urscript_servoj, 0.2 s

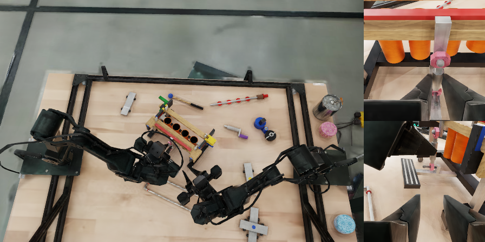R joints 25 129 67 11 70 45, -39 -2 60, 75 60 -28, 64 -76 7, 21. L joints -13 107 47 3 -54 -50, 44 73 73, 70 -51 -50, -59 -81 -1, 9. Camera -305 29 1070, 42 0 -91, 3 -100 2
servoj([0.4433, 2.2551, 1.1771, 0.1994, 1.2162, 0.7818]) # right
rq_move(189) # right
servoj([-0.2279, 1.8667, 0.8152, 0.0556, -0.9445, -0.8677]) # left
rq_move(225) # left

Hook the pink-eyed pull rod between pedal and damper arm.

rq_move(190) # right
servoj([-0.2162, 1.8608, 0.8306, 0.0269, -0.9221, -0.8652]) # left
rq_move(255) # left
